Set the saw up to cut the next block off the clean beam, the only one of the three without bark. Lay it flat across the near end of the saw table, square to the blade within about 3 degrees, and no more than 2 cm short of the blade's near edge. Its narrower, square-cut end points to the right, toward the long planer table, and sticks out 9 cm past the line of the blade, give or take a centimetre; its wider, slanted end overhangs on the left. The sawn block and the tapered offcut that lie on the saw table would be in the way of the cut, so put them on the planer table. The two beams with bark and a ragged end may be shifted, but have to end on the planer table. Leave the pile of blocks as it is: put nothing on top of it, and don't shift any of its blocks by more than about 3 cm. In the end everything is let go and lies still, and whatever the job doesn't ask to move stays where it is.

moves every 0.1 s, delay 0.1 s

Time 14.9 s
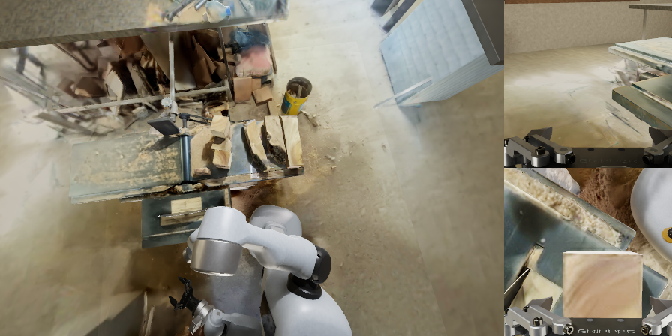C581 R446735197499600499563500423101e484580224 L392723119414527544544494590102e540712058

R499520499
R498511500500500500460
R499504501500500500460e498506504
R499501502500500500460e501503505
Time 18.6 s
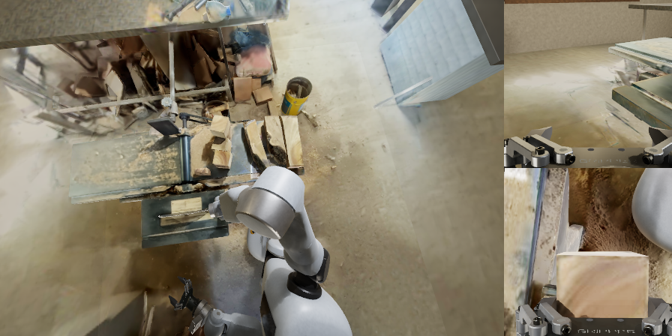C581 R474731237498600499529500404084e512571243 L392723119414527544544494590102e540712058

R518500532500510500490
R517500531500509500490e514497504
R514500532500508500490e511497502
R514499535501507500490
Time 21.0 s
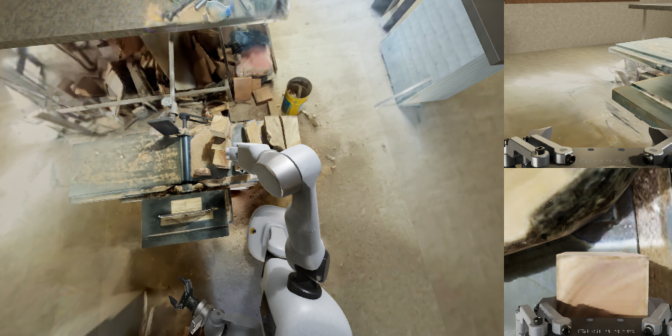C581 R489737293498600500501500400084e522581258 L392723119414527544544494590102e540712058

R501507500
R501507501
R501506501
R501504501500501500519
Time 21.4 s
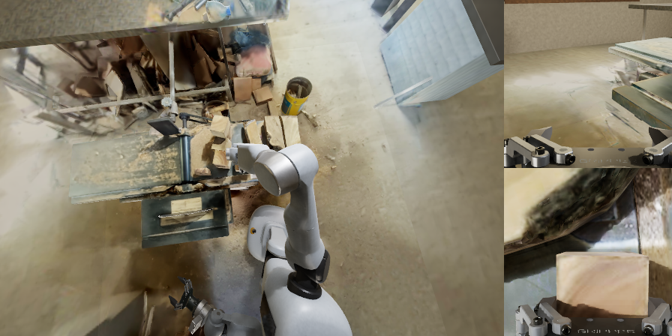C581 R489739293498600500501500400084e522583259 L392723119414527544544494590102e540712058

R501503501500501500519
R501502501500500500516
R502502500500500500506
R502502500
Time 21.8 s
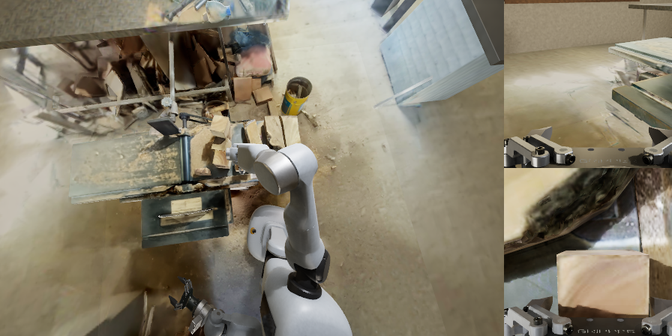C581 R488740293498600500501500400101e522583259 L392723119414527544544494590102e540712058

R503502500
R503502500
R503502500
R503501500
R503501500
R503501500
R502501500
R502501500
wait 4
R501490500
R501480501
R499469501
R499465501
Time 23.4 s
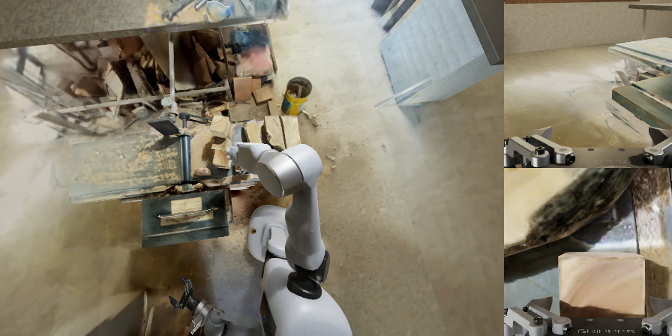C581 R489735293498600499500499400102e523580257 L392723119414527544544494590102e540712058

R505469503500502500500
R513475505500504500500
R522484506500510500500
R525490507501515500500e508489492
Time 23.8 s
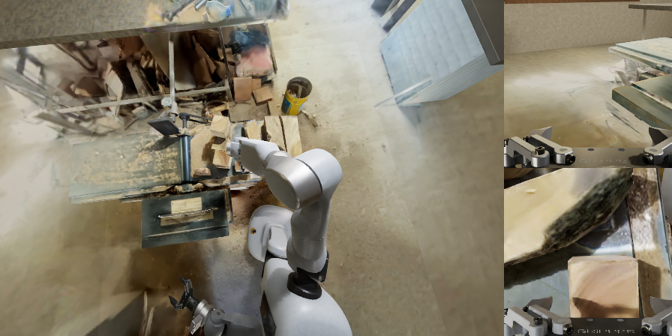C581 R494724294498600499493499400102e528572252 L392723119414527544544494590102e540712058

R530493509501515500500e506490492
R532493510500515500500
R533492510500515499500
R532492510500514499500
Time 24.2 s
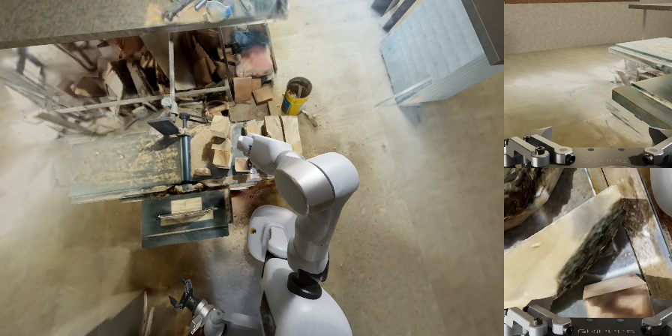C581 R507721297498600500471499404102e533568249 L392723119414527544544494590102e540712058

R532491509500514500500
R531491510501515500500e504492492
R531490510501515500500e500492491
R532489510500515500500
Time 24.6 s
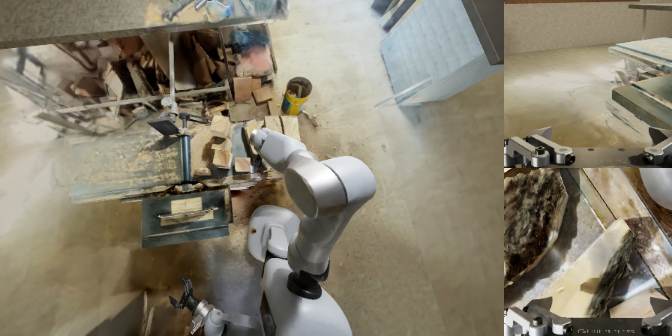C581 R519718299498600500453499412102e536566248 L392723119414527544544494590102e540712058

R532489509500516500500
R531488511501516500500
R531487511501515500500e497495493
R532488511500515500500e493496494
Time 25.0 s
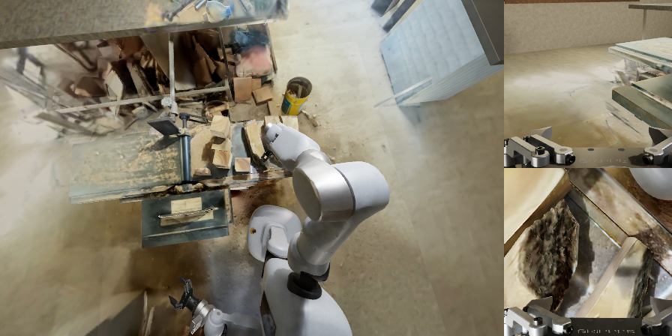C581 R532714301498600500434499424102e538564246 L392723119414527544544494590102e540712058

R533488512500516499500
R533488512501517499500
R530487511501516500500
R530487511500515500500e493500499
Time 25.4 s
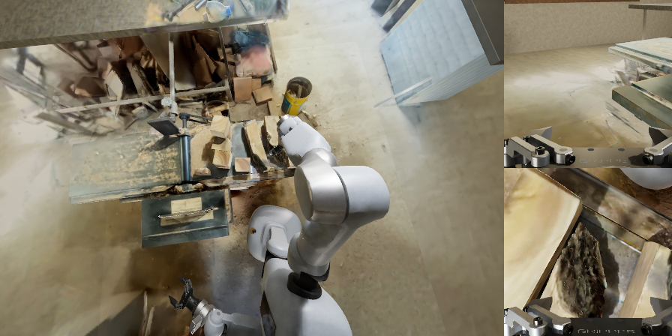C581 R546710304498600501419499442102e537563244 L392723119414527544544494590102e540712058

R530488511500514500500e489502501
R534488512501513498500
R533488511501514499500
R529489510500514500500
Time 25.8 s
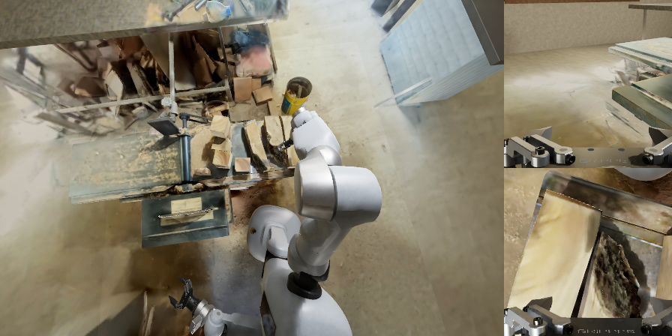C581 R560705307499600501407500462102e535564245 L392723119414527544544494590102e540712058

R518493507500508500500e488506504
R515494507501506500500e483507504
R518493506501508499500
R518493506500508499500
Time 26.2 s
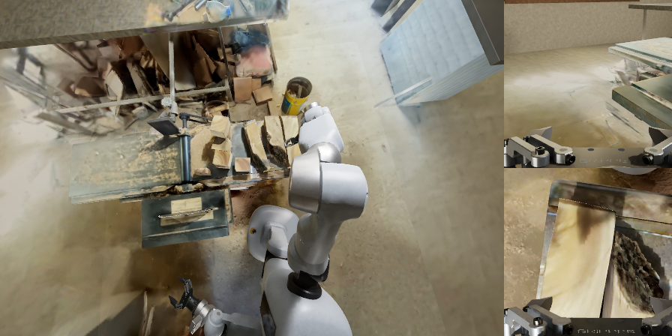C581 R567702309499600502403500474102e532566247 L392723119414527544544494590102e540712058

R513495504500506500500
R507497504500503500500e486508505
R505497503500503501500e482509505
R508497503500503499500
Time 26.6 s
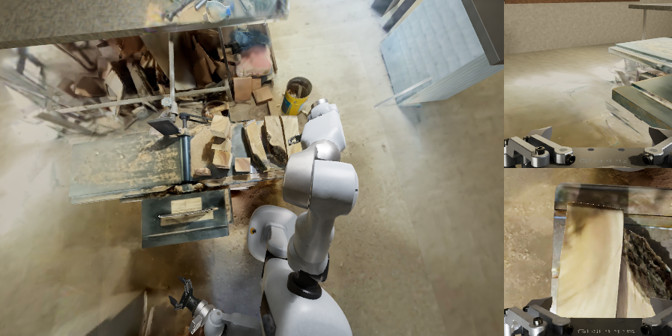C581 R570701309498600501402499480102e530568248 L392723119414527544544494590102e540712058

R509497503501503499500
R506498503501503500500
R506498502e488508505
R506498502500503500500e485510506
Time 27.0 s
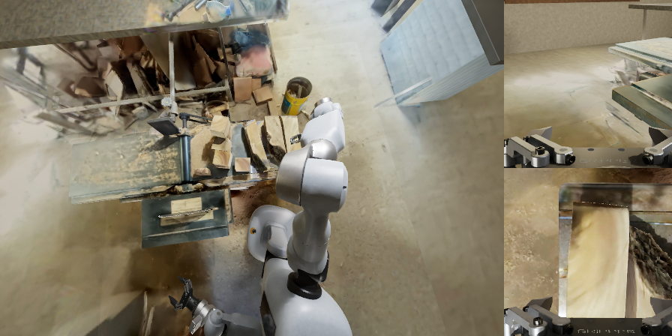C581 R573700310498600502401499484102e528570249 L392723119414527544544494590102e540712058

R507498502
R503498501
hold
hold
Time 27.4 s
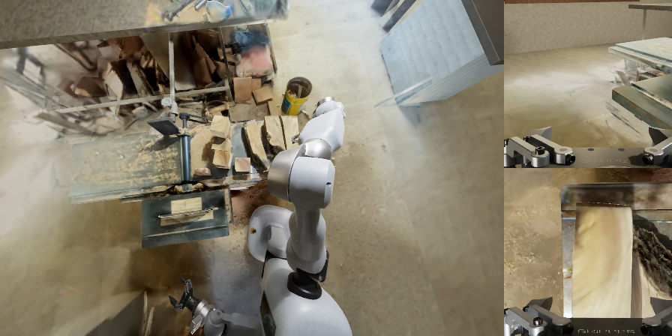C581 R574700310499600502401500486102e525572251 L392723119414527544544494590102e540712058

hold
R498510511501500500500
R496521521503500500500
R495523519
R495522519502499501500
R495525524503499501500e497523517
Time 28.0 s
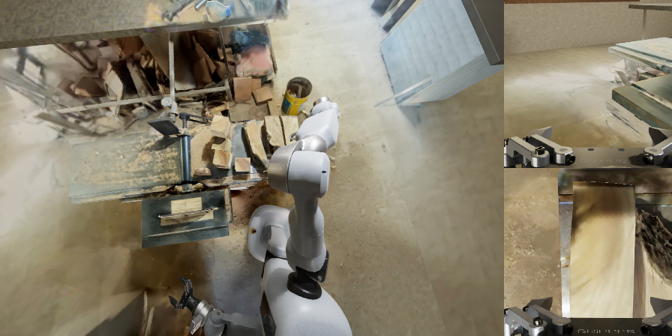C581 R573707317499600505401500486102e526577255 L392723119414527544544494590102e540712058

R495525522503500500500e496523516
R497522516
R497519511501499500500
R498517508
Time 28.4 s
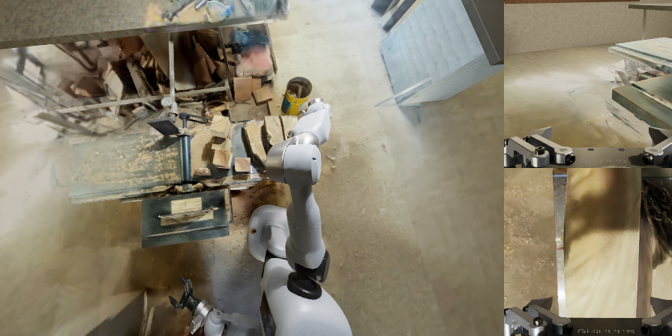C581 R572716325499600508401500486102e526584261 L392723119414527544544494590102e540712058

R498514507501500501500
R497511506
R498509504e497508504
R498508504e495508503
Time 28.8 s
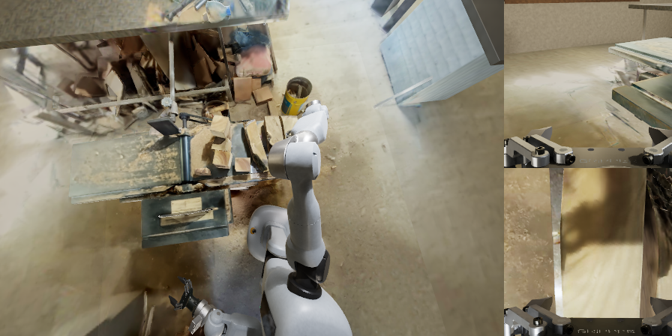C581 R572721328498600509401500486102e527587263 L392723119414527544544494590102e540712058

R499507503501499500500
R498506502
R498507500
R499508499
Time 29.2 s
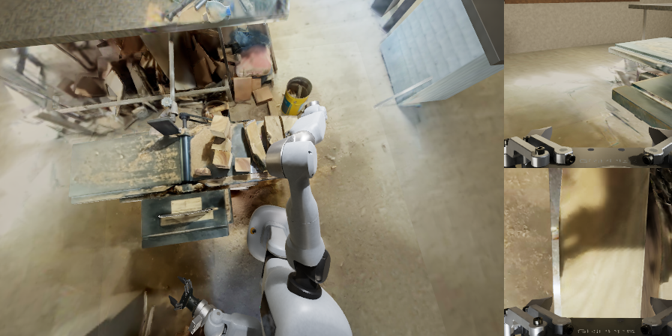C581 R572724329498599510401500486102e527590264 L392723119414527544544494590102e540712058

R499505499
R499502500
R499501500
R499502500
R499501500
R499501500
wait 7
R499504500
R499507500
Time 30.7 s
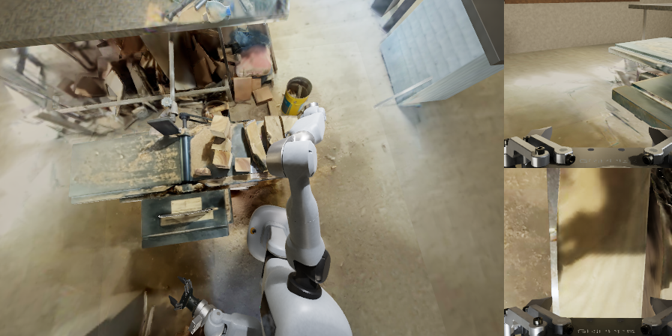C581 R571725329498599511401500486102e527591265 L392723119414527544544494590102e540712058

R499511500
R500513500
R500511500
R500509500
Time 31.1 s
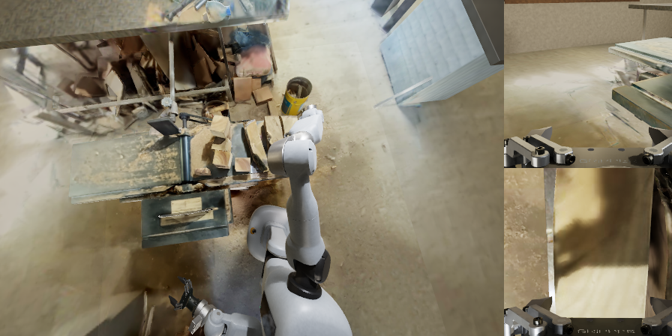C581 R571730328498599510401500486102e528593267 L392723119414527544544494590102e540712058

R500509501
R500511500
R499512500
R499512500
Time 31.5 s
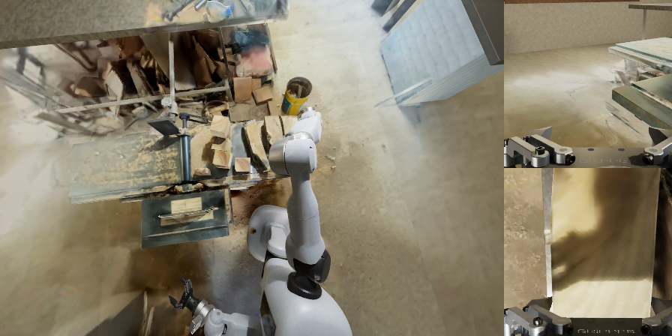C581 R572734329499599511401500486102e529595268 L392723119414527544544494590102e540712058

R498507500500500500460
R498504499500500501460
R500501498500500500460
R500500498500500500460
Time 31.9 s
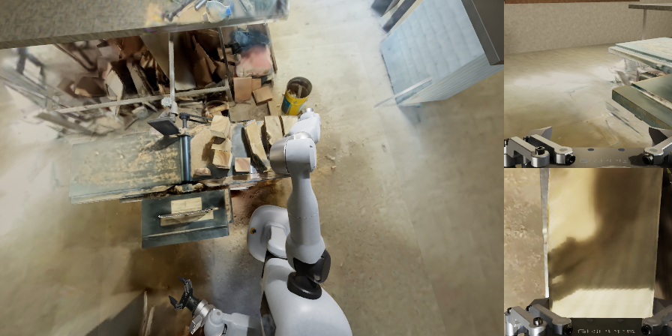C581 R571736329499599511401500486097e530596268 L392723119414527544544494590102e540712058

R499501498499500500460
R499490498
R500480498
R500466501
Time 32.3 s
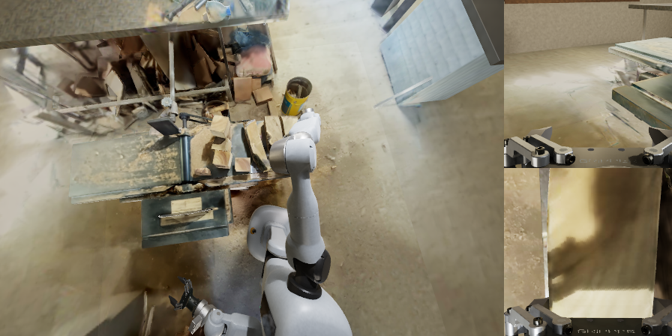C581 R571735327498600509401499486098e529595268 L392723119414527544544494590102e540712058

R500456509
R499452509
R500453507
R501455506
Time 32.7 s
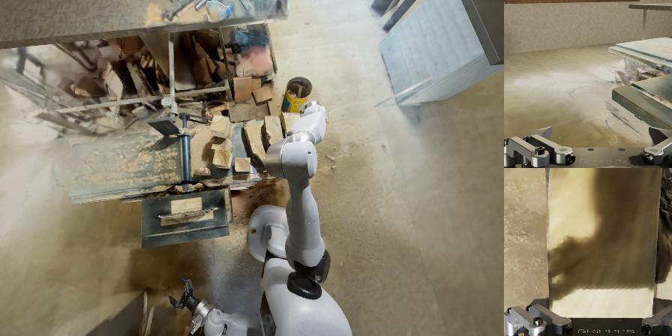C581 R571721327498600508401499486097e526588263 L392723119414527544544494590102e540712058

R501457507e488486487
R500465507e488491490
R502472507
R503482506
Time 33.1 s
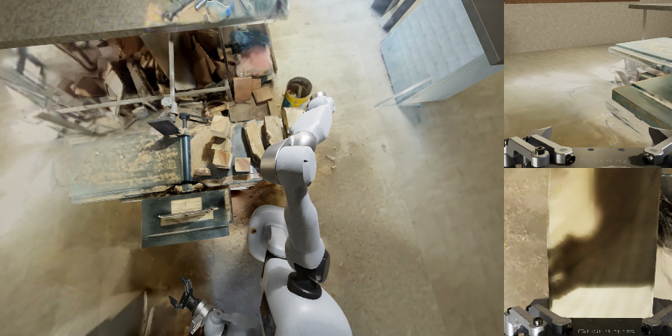C581 R571708327497600508401499486097e522584260 L392723119414527544544494590102e540712058

R501488506
R499491506
R499491506
R499492506
R499492506
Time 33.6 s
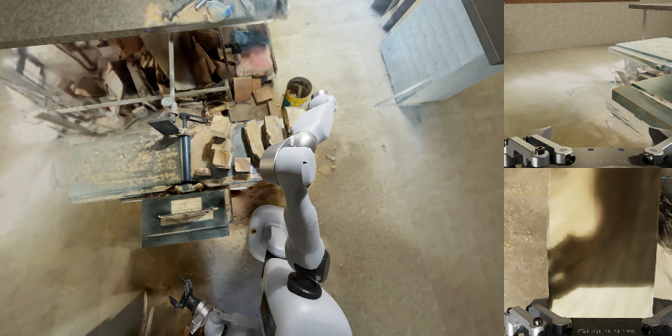C581 R571706327498600508401499486097e522583259 L392723119414527544544494590102e540712058

R500494505
R500494505
R500494505
R500496503
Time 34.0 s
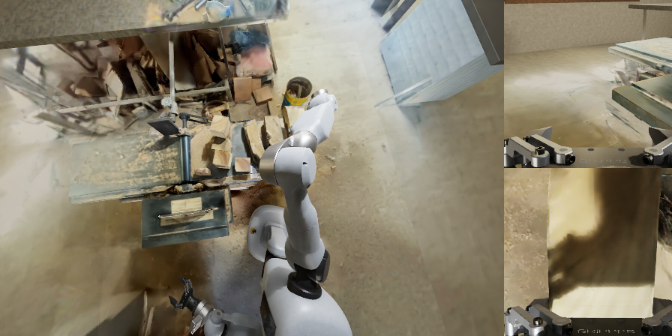C581 R571706328498600509401500486097e522583259 L392723119414527544544494590102e540712058

R500497502
R500497502
R500497502
R500496502
R500497502
hold
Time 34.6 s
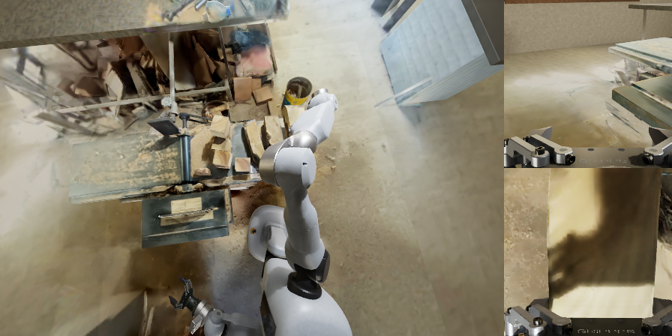C581 R571705328498600510401500486097e521582258 L392723119414527544544494590102e540712058

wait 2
R496499494501495500490
R491499487500490500490
R485499477499486501490
R482500472500483501490
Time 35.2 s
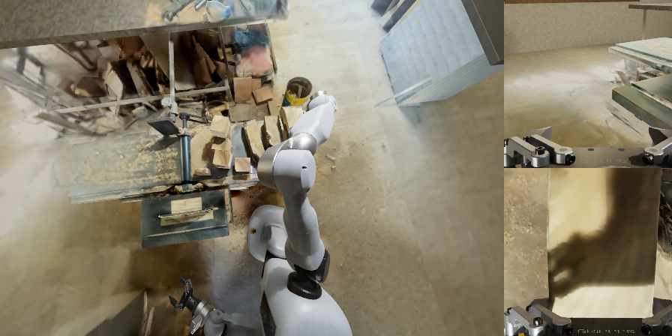C581 R569704325498599510404501472097e520579255 L392723119414527544544494590102e540712058

R479499469500481501490
R479500468499481501490
R479500469499481501490
R479500469499481501490
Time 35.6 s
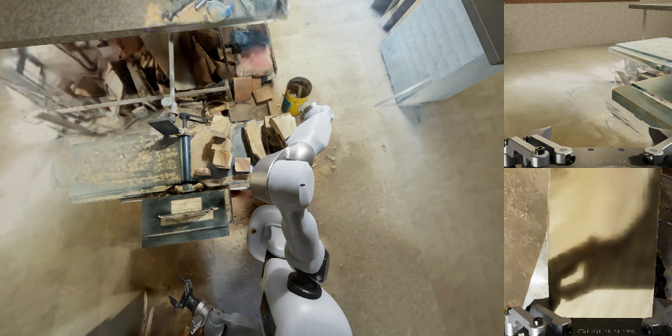C581 R562703314495599509416500446097e515573247 L392723119414527544544494590102e540712058

R479500469499481500490
R479501468499481500490
R478501468499481501490
R479501468499481501490
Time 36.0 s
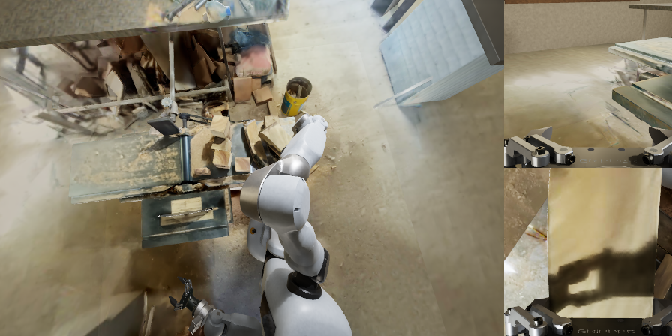C581 R554703305493599507432500426097e512569240 L392723119414527544544494590102e540712058

R479501469500481501490
R479501469500482500490
R479502469499482500490
R479502469499481500490
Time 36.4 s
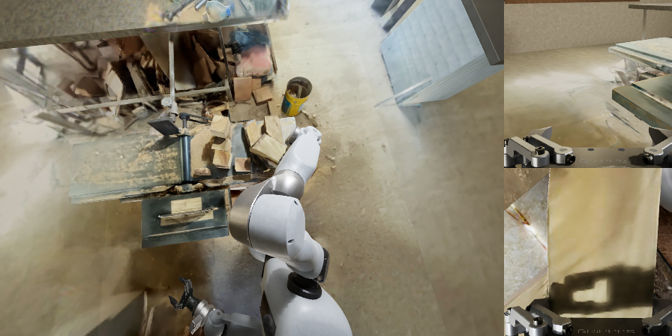C581 R545702293491599504459500409097e507565230 L392723119414527544544494590102e540712058

R479503469499482500490
R479503469499483500490
R479503469499482500490e499490478
R479503469500482500490e505487478
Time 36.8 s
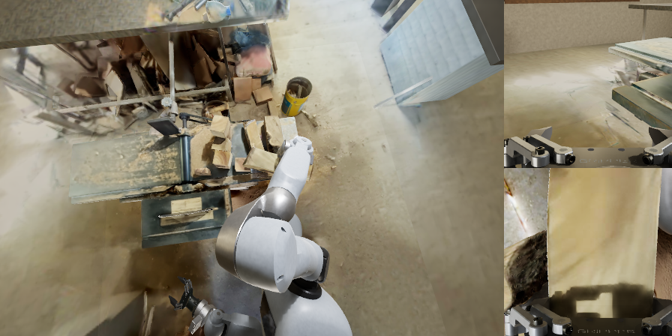C581 R537702284491600502481500402097e503562223 L392723119414527544544494590102e540712058

R476503470499481502490
R476503470499480502490
R478503471499481500490e513486481
R478503471499481500490e521483483
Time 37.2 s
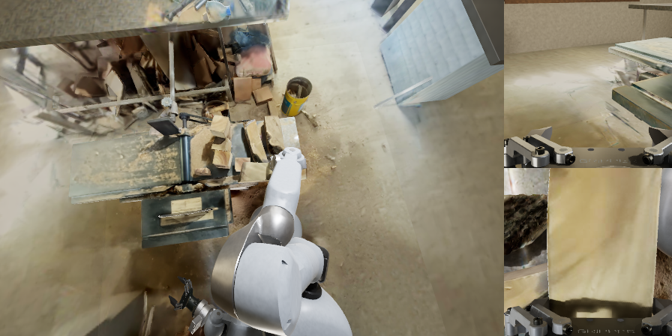C581 R528703274490600499510500400097e504559214 L392723119414527544544494590102e540712058

R474503470499480502490
R473504470499480502490
R476504469499480500490e519488487
R477504469499481500490e527486491
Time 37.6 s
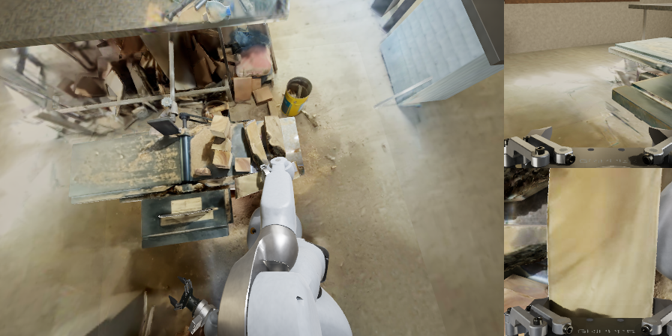C581 R518703264491600496538500407097e508554206 L392723119414527544544494590102e540712058

R473504469499481502490
R473505469499481501490
R476505470499481500490e519492498
R476505470499481500490e527490505
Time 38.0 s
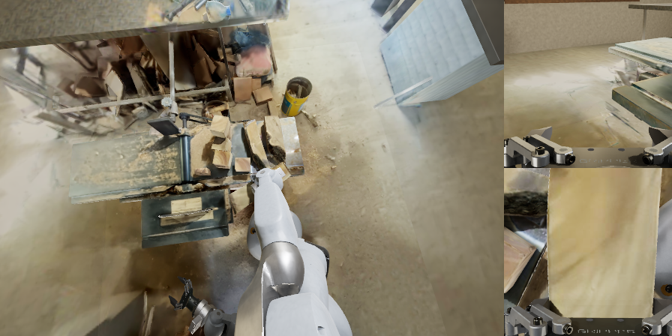C581 R507705254493600495561500421097e513551201 L392723119414527544544494590102e540712058

R473504468498481502490
R473504468498480502490
R476504469499480500490e514497508
R476505470499480500490e518496516
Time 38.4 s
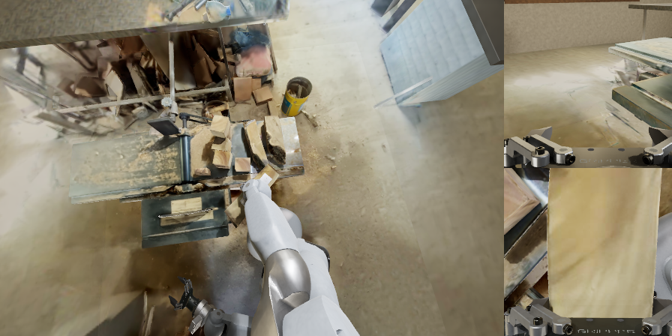C581 R496706242496600493582499443097e519549201 L392723119414527544544494590102e540712058

R473504468497480502490
R474504470498479501490
R476505473499479500490e505502520
R478506474499479501490e508503529
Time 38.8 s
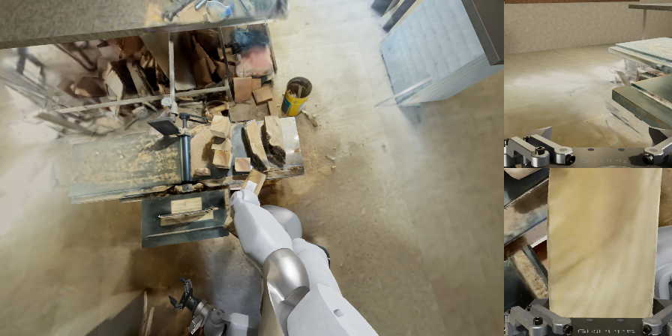C581 R486708231499600492595499469097e520549204 L392723119414527544544494590102e540712058

R477505473498481502490
R478504475498481501490
R477507474499486500490e495508525
R474509471499492500490e494511531
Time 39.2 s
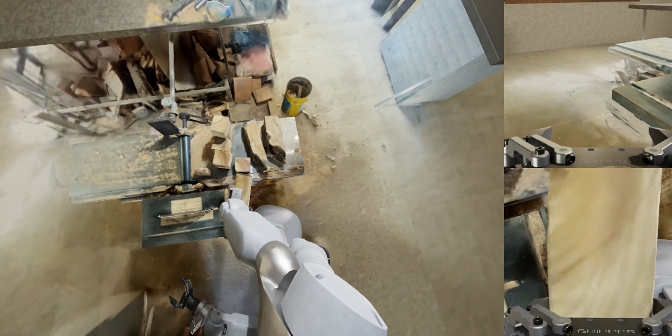C581 R478710224500600491600499491097e519550209 L392723119414527544544494590102e540712058

R474508469497494501490
R475509470497494501490
R475512473499494501490e482515521
R474511473499494501490e484518527
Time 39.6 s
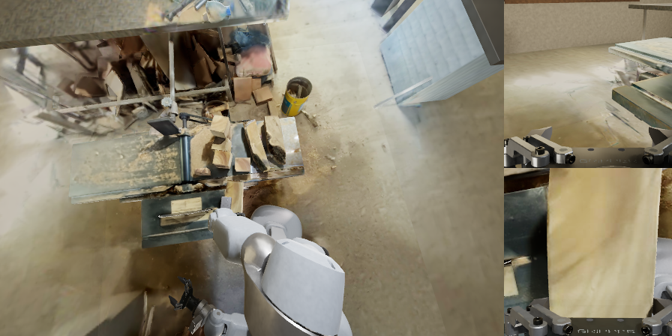C581 R469714215501600491600499499097e513554216 L392723119414527544544494590102e540712058

R474512470497494501490
R473514471498493501490
R474514474498493501490e476521515
R474515475498493501490e477525520
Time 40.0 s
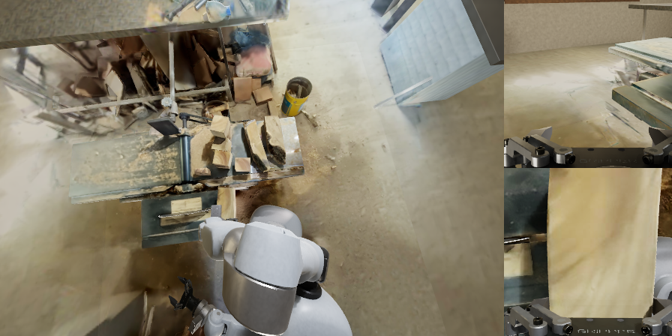C581 R459720206502600491600499508097e504561221 L392723119414527544544494590102e540712058

R476516475497494500490
R479514476498495500490
R485509483499496501490e488518513
R489509488e493519521
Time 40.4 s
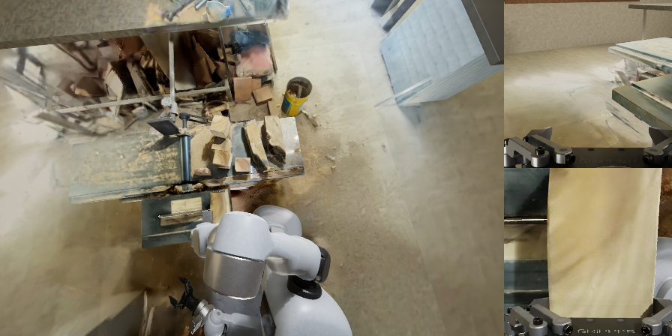C581 R450727199503600491599499515097e494569224 L392723119414527544544494590102e540712058

R492510489
R493509489
R493506491
R494505491e498513516
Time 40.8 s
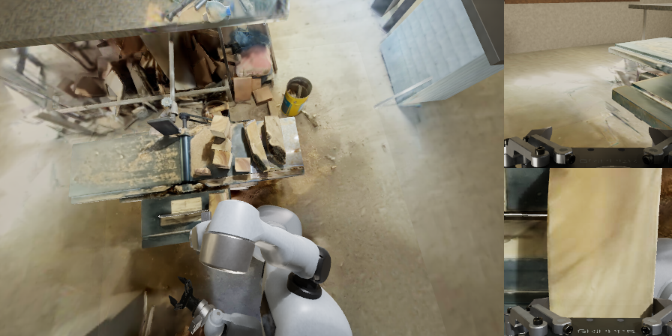C581 R448731198503600491599499516097e491575228 L392723119414527544544494590102e540712058

R495503492e500513519
R497502491497500501490
R497502491
R497503493
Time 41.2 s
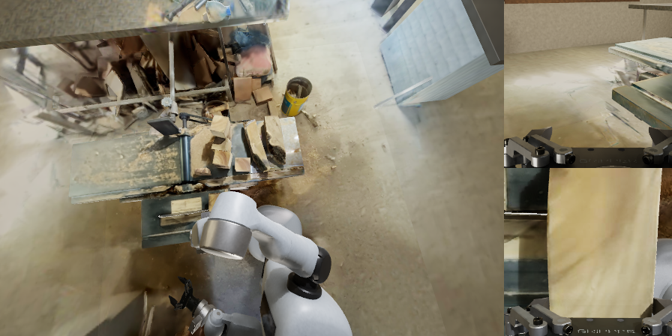C581 R447734197503600491599499516097e490579232 L392723119414527544544494590102e540712058

R497503493e500509511
R497500493e502507511
R498497492
R498496492
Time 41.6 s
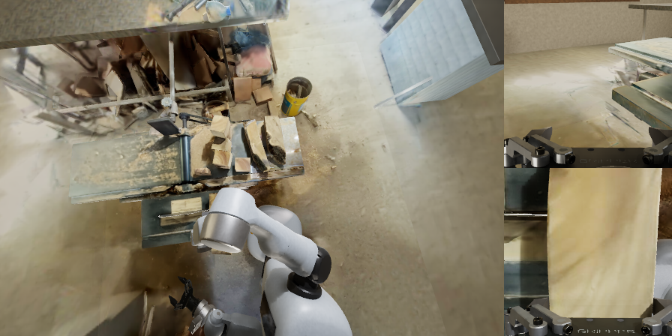C581 R447736198503600491599499516097e489582233 L392723119414527544544494590102e540712058

R498496493
R498496493
R498496493
R498497494
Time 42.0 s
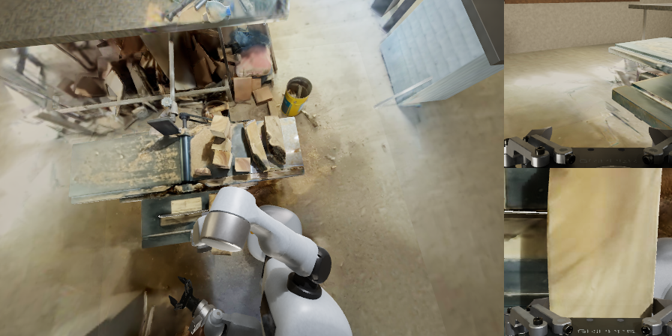C581 R447735197502600491599499516097e489582234 L392723119414527544544494590102e540712058

R499498497
R499499498
R499499499
R499499499
R499499499
R499499499
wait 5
R498502498
R497504496
R497505497
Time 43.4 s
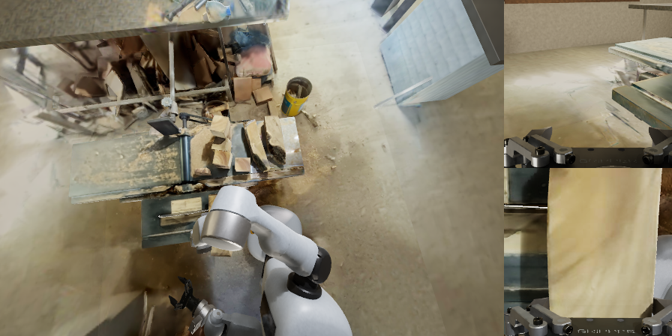C581 R446735195502599490599500517097e489582234 L392723119414527544544494590102e540712058

R499505499
R500503500500501499514e499506505
R501502500500501499505e500505506
hold
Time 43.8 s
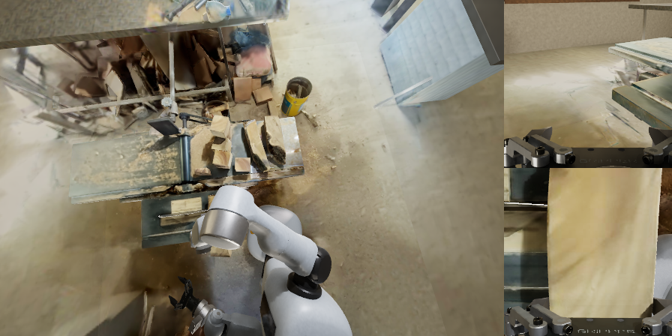C581 R445736194502599489599500516099e488583235 L392723119414527544544494590102e540712058

R502504502
R502504502
R503504502
R503504503
R503494502
R503485502
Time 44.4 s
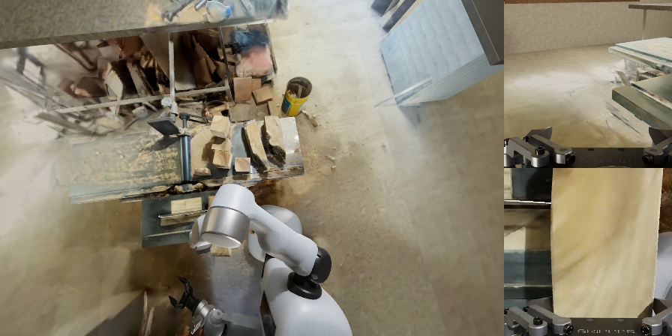C581 R445734194502599489599500516101e490582235 L392723119414527544544494590102e540712058

R502479502
R503478503
R502472504
R502467505
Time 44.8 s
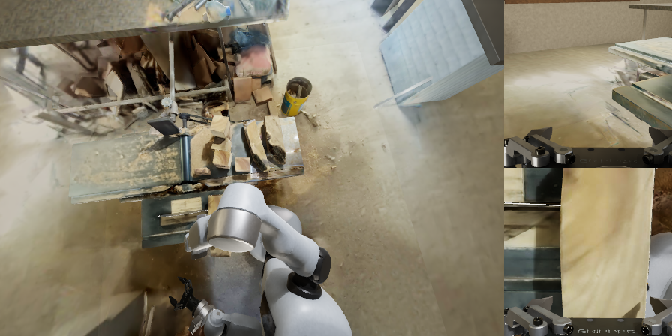C581 R444723195502599489599500516101e497576235 L392723119414527544544494590102e540712058

R494459512503501500500
R489454519505501500500
R484452522505501501500
R483453522505501501500
